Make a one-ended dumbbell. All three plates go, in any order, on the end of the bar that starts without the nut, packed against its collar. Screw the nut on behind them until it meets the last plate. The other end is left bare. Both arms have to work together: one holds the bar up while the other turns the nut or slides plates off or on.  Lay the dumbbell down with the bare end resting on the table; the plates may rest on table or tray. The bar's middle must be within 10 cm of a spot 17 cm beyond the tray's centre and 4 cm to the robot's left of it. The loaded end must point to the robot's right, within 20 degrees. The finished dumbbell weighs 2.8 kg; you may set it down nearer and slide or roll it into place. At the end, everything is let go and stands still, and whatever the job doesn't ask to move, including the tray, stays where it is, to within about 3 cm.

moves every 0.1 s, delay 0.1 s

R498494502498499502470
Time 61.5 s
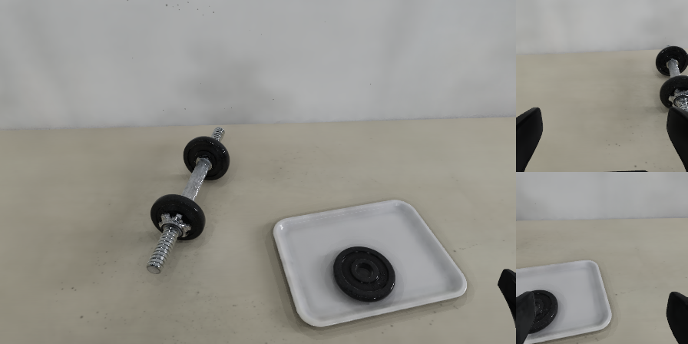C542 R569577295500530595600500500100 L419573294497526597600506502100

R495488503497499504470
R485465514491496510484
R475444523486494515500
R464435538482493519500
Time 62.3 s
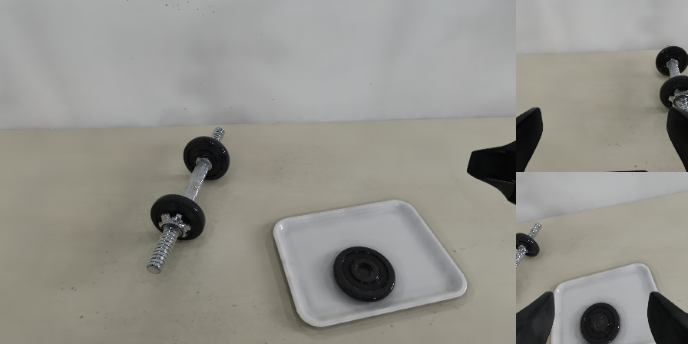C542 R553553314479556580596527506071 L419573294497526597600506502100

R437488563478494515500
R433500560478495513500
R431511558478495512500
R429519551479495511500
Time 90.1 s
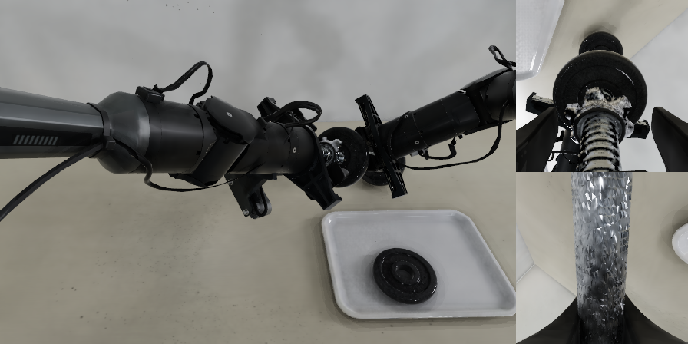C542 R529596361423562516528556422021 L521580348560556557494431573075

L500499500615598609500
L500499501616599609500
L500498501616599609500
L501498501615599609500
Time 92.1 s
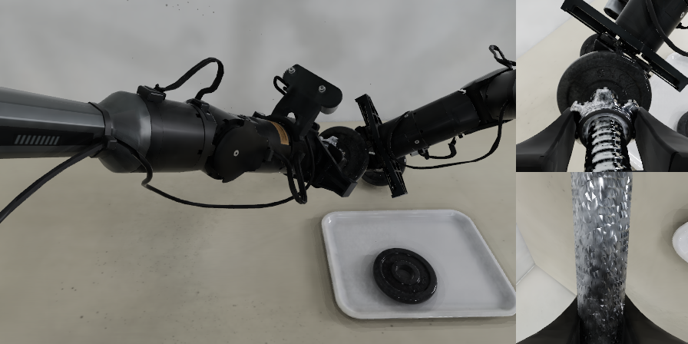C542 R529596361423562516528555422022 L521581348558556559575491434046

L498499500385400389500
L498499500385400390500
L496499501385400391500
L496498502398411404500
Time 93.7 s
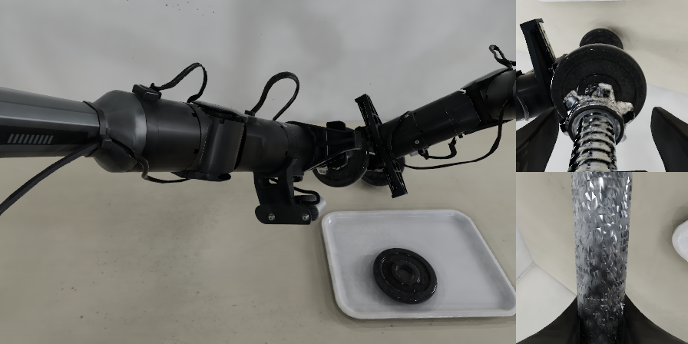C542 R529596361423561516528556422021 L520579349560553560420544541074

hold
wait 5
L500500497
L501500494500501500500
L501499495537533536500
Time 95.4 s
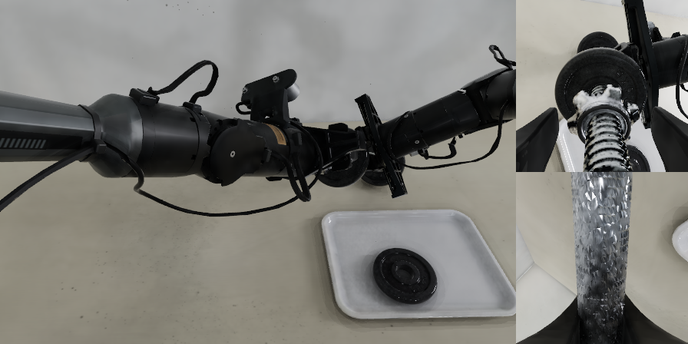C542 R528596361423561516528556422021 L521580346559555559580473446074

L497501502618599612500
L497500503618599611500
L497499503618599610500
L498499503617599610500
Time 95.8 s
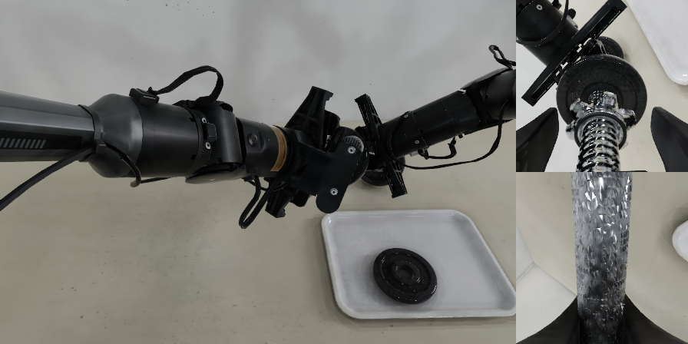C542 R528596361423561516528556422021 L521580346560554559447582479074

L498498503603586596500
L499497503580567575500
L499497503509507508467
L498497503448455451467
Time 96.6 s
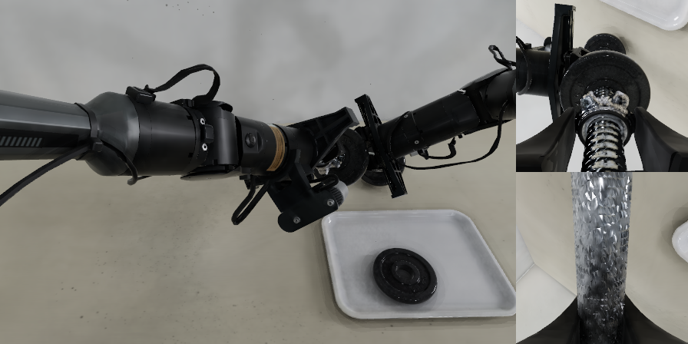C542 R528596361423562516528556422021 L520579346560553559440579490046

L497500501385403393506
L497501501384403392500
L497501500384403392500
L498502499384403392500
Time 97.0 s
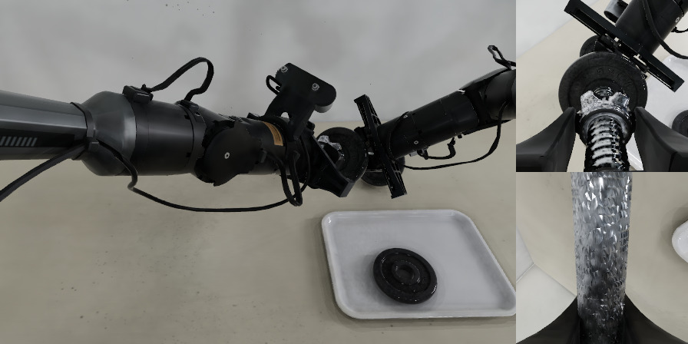C542 R528596361423562516528556422022 L519579346559555559576488436046

L499501499385404392500
L500501498386404392500
L501499498387404393500
L501498499399415404500
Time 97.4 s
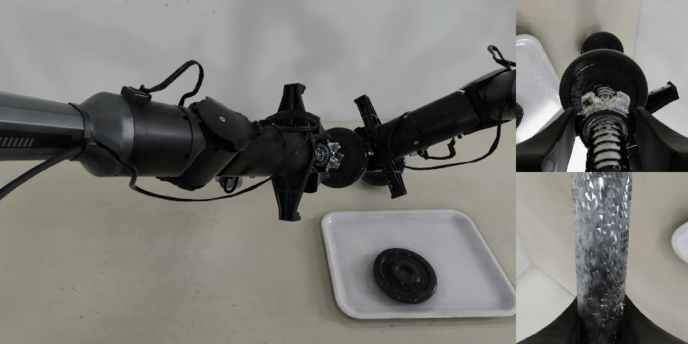C542 R528596361423562516529556422022 L519579345560555557487436576046

L501497500424435428500
L501497501454461456529
L500497501475478476529
L500497501526522524518
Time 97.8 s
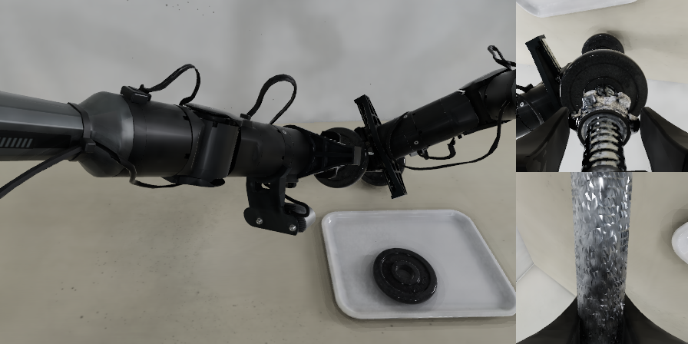C542 R528596361423562516528556422022 L519579345560554559420536549064

L500497501570559565500
L501498501603587597500
L501499500614598608500
L501500499617600611500
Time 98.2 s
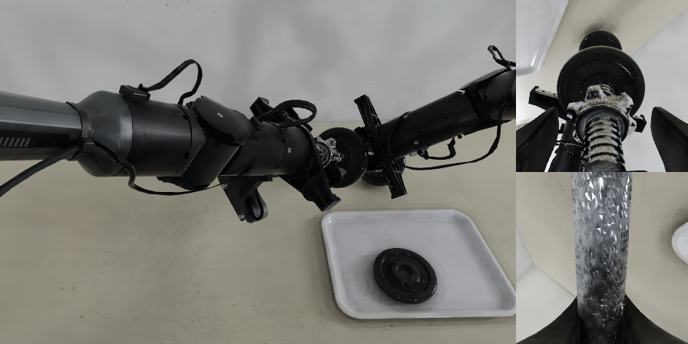C542 R528596361423562516528556422022 L519578345560554559471447579074

L501502498617600613500
L500502499617600613500
L499502500617599612500
L498502501618599612500
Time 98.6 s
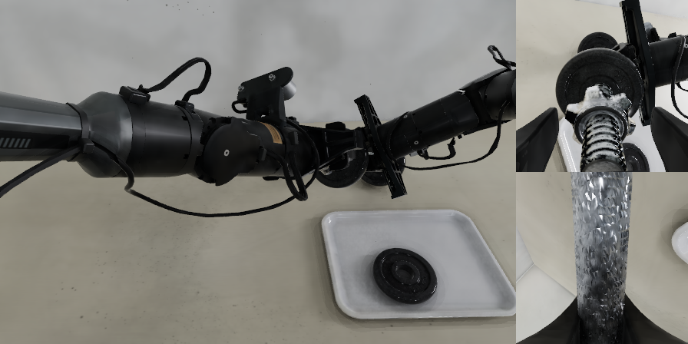C542 R528596361423562516529556422022 L520579345559555559580473446074

L497501502618599611500
L497500503618599611500
L498500503618599611500
L499499503617599610500
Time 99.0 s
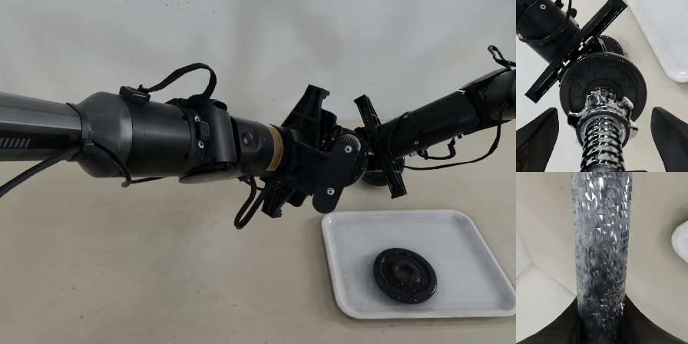C542 R528596361423562516529556422022 L519579345560554559447582479074

L499498503603586596500
L500498502579568575500
L499498502509508508467
L499497503448455451467
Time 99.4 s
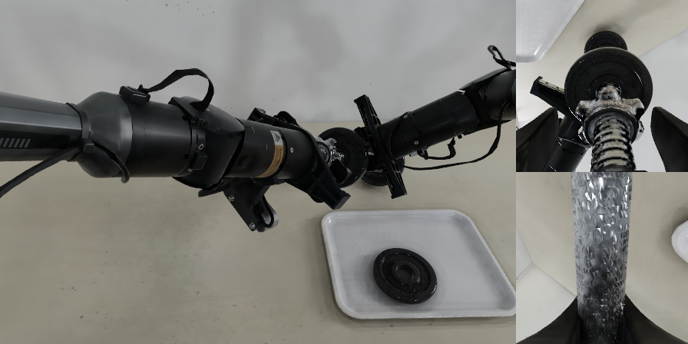C542 R528596361423562516529556422022 L520579344561554557449472581062

L498497503405419411480
L499499502390407397500
L498500501386404394500
L498500501385404393500
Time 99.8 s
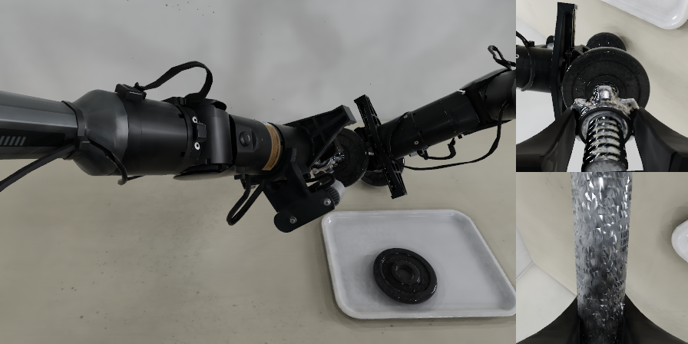C542 R528596361423561515529556422022 L519578345560553560455584470046

L498500501385403392505
L498500501385403392500
L499500500385403392500
L499501500385404392500
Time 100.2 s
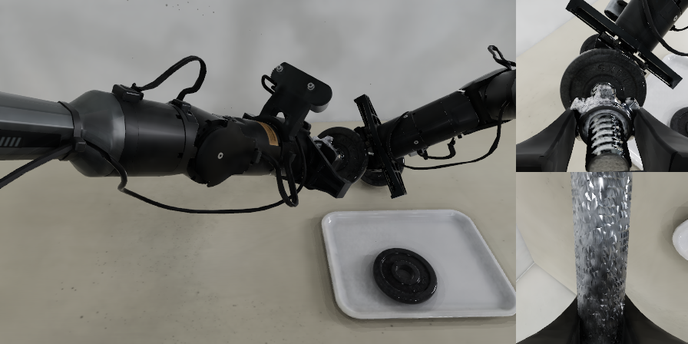C542 R528596361423561516528556422022 L518578345559555559576488436046

L500500500385404392500
L500501499385404392500
L500500499386404392500
L500500500398414404500
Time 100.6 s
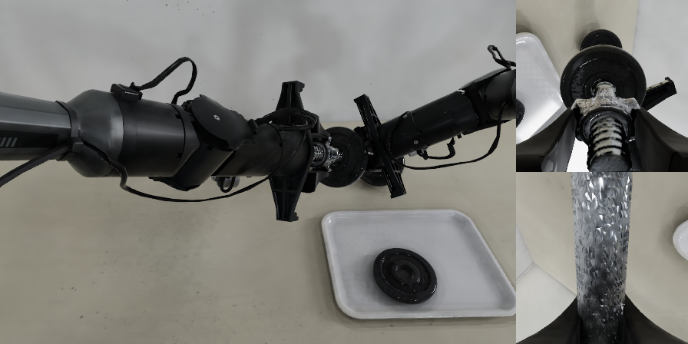C542 R528596361423561516528555422022 L519578344561555558487436575046

L500500501423435428500
L501500501453461456529
L501500501475479476529
L500500501526522525519
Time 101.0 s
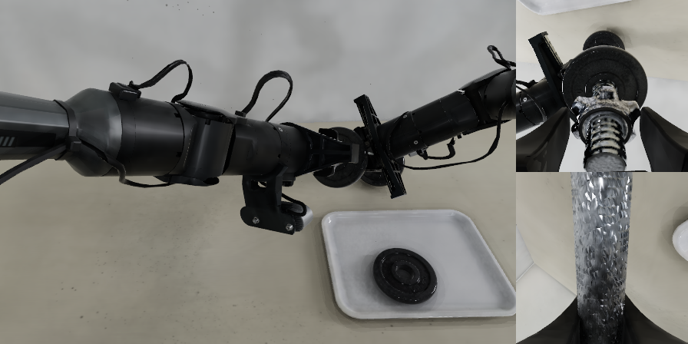C542 R528596361423561516528555422022 L518577344561554559420539546072

L500500501570559566500
L500500501603587597500
L500500501615597608500
L501501499617599611500
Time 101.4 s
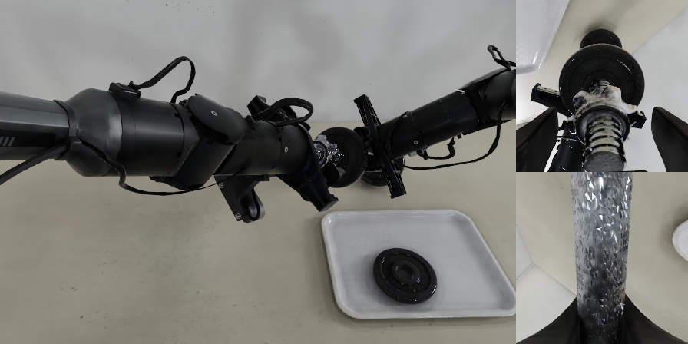C542 R528596361423561516528555422021 L518577344560554558471447580075

L501502499617600612500
L500503499617599613500
L499503500618599613500
L498503501618599612500
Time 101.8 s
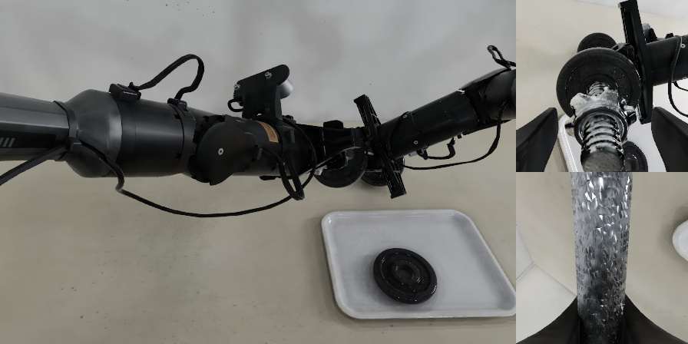C542 R528596361423561516528555422021 L519578344559555559579472446075

L497503502618599612500
L497502502618598611500
L497501503618598611500
L498500503617598611500
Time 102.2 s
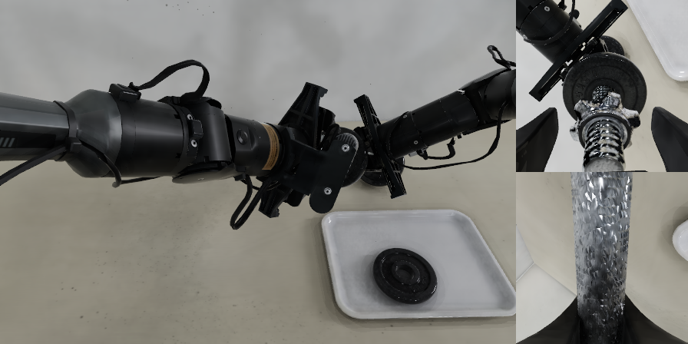C542 R528596361423561516528555422021 L519577344560553559447582479075

L499500503603586596500
L499499502580567575500
L500499502546539543500
L499499503522518521500
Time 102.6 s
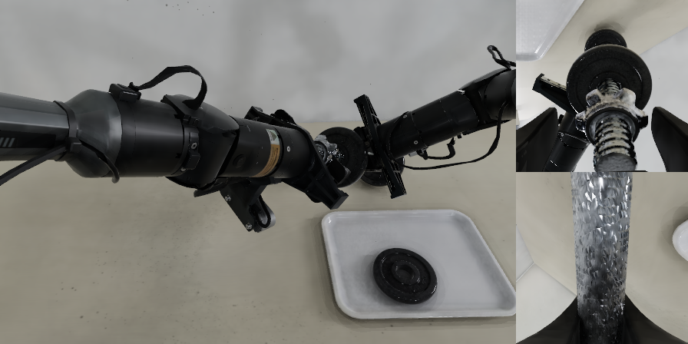C542 R528596361423561516528555422021 L519578343562554557450471581075

L499499503508506508500
L498499504503502504500
L498499504502501503500
L498499504502501502500
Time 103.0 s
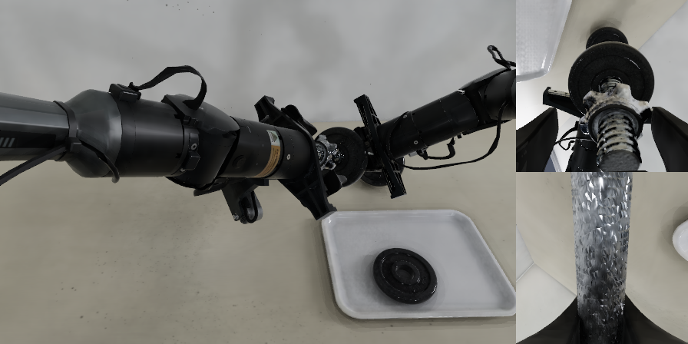C542 R528596361423561516528555422021 L520578343562554557461459582075

L498499503
L499499503
L500499502
hold
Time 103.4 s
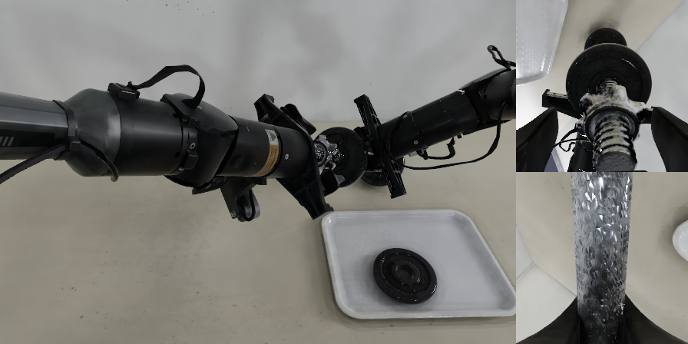C542 R528596361423561516528555422021 L519578343562554557462457582075

hold
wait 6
L500501501
L499501502
L499501502463468465466
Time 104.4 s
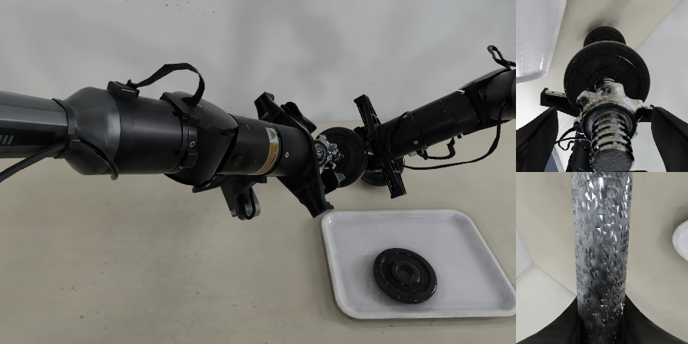C542 R528596361423561516528556422021 L519577344562554557462457582075

L499501501426437430466
L499501500397413403480
L498502499386404393500
L498502498384403391500
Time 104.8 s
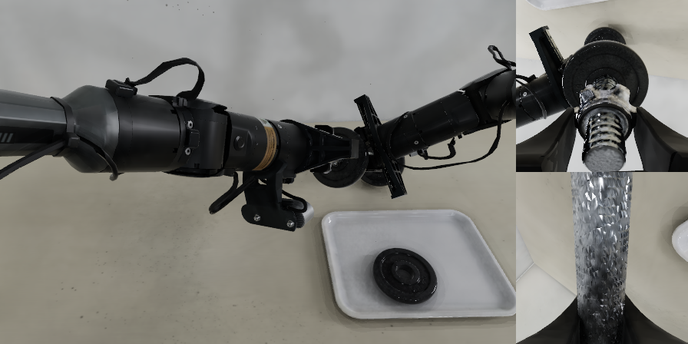C542 R528596361423561516528556422022 L518577345560553560428568513046

L498502498383402390500
L499501497383402390506
R499501499 L500499497383402389500
R499501498 L501498497384401389500
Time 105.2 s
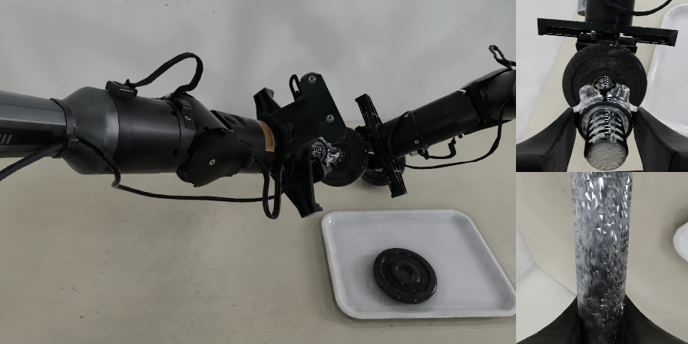C542 R529596361423561516527556422022 L517578345558556560550533420046

R499501498 L500498498384401389500
R498501498 L499498499384401390500
R499501498 L498498499385401390500
R499500498 L497499499385401391500
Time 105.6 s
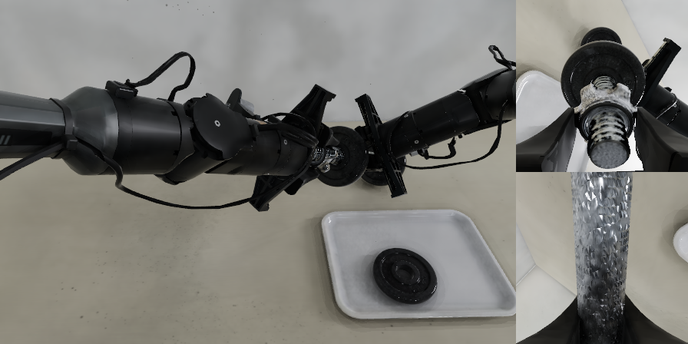C542 R529596361423562517528556422022 L519577343561556556531418548046

L497500500397412403500
L496501500421433426500
L497502499451459455529
L498501497472476474529
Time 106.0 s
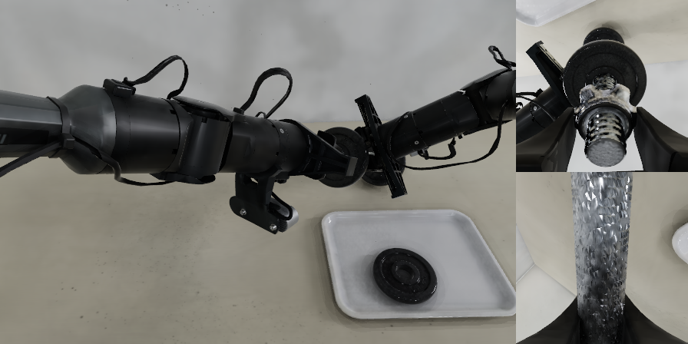C542 R529596361423562516528556422022 L518576344561553559423523559051

L498501497524520523518
L499501497568557565500
L499501497600585596500
L499502496611595607500
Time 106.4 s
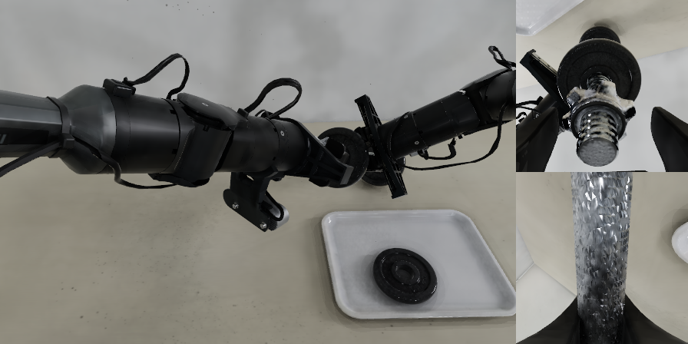C542 R529596361423561516528556422022 L518576345560553560439482577074

L499503495613597610500
L499505494614598612500
L498505495615598612500
L498504496615598612500
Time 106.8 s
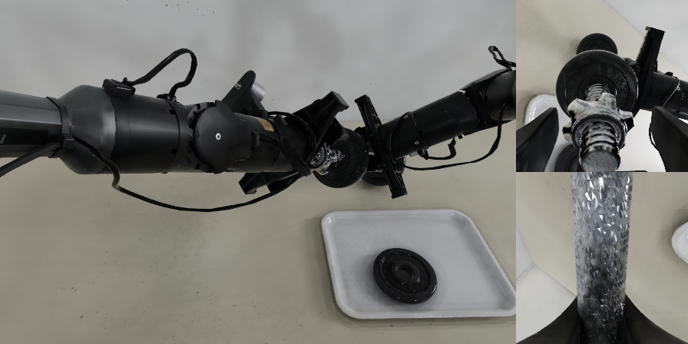C542 R529596361423561516528556422021 L518576344559555559576437482074

L497504496615597612500
L496504497614596611500
L497503498615596611500
L497502498615596610500
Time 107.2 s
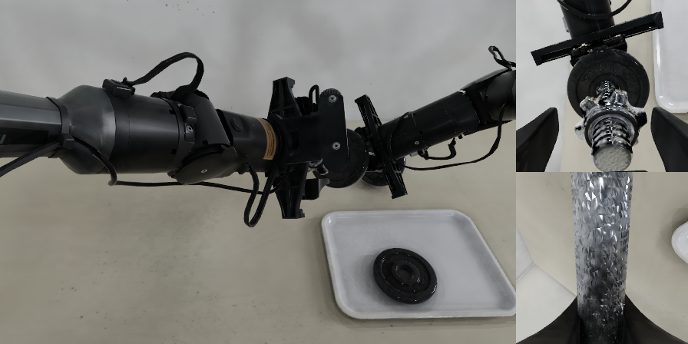C542 R529596361423561516528556422021 L518576344559553560483582445074

L498502498615597610500
L498501497601586597500
L499501496576566574500
L499501496505506506467
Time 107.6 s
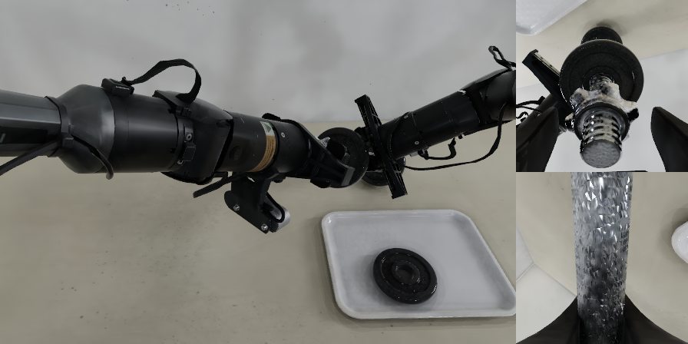C542 R529596361423561516528556422021 L518576344561553559436489576074

L498501496444454448467
L498501496403419408480
L497501497388406395500
L497500497384403391495
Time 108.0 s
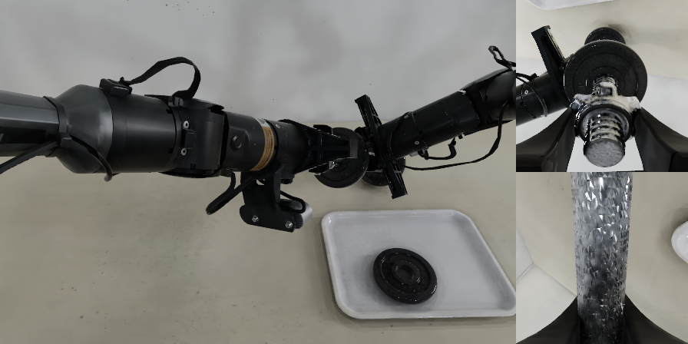C542 R529596361423561516528556422021 L517576344561552559422553533046

L497500497384402391495
L498500496383402390505
L499498496384402389500
L500497497384401389500
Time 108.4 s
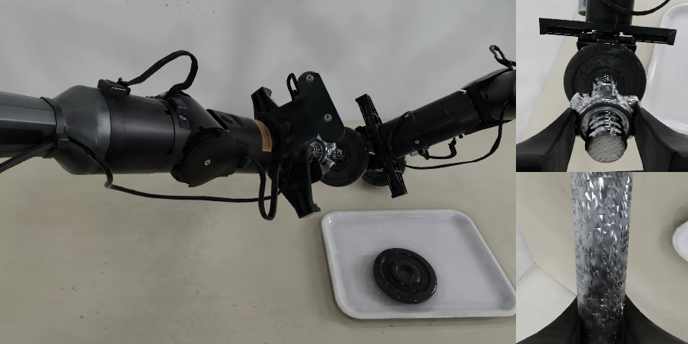C542 R529596361423561516527555421022 L516577344558556560550533420046

L499497498384401389500
L499497498384401389500
L497497499384401390500
L496499500384401390500
